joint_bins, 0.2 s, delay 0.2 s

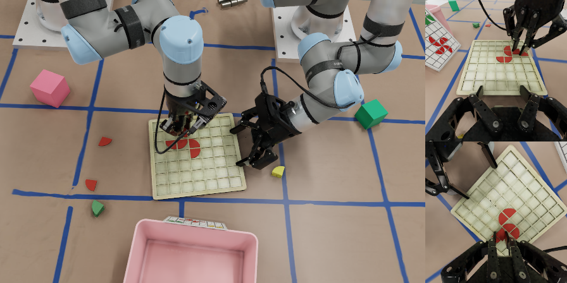R joints 119 -70 119 -140 -91 -24, 380 -11 25, 0 1 -100, 80 -60 0, 25. L joints -81 -113 -140 -17 45 90, 421 117 10, 9 -70 -71, -99 -14 0, 89. Camera 866 10 817, -50 6 -87, 0 100 7

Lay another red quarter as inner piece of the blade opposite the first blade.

128 129 128 127 128 128 1 128 128 128 128 128 128 255
